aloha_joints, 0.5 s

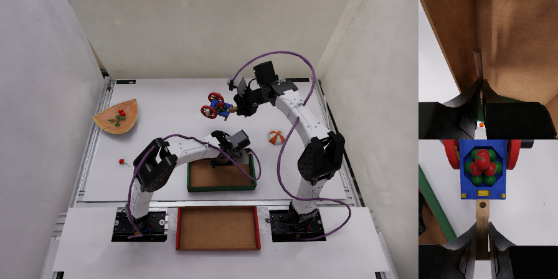R joints 19 105 102 -53 -31 -37, 394 -90 192, 29 64 -71, 92 -40 0, 14. L joints -59 115 86 -52 -13 30, 249 12 31, 27 0 -96, -96 -5 -27, 6. Camera -181 18 937, 51 1 -86, 0 -100 -1
[-1.022, 2.013, 1.505, -0.910, -0.223, 0.529, 0.07, 0.335, 1.834, 1.783, -0.916, -0.537, -0.639, 0.16]

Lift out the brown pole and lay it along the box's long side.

[-0.999, 2.047, 1.441, -0.830, -0.228, 0.560, 0.22, 0.336, 1.830, 1.776, -0.922, -0.542, -0.634, 0.00]
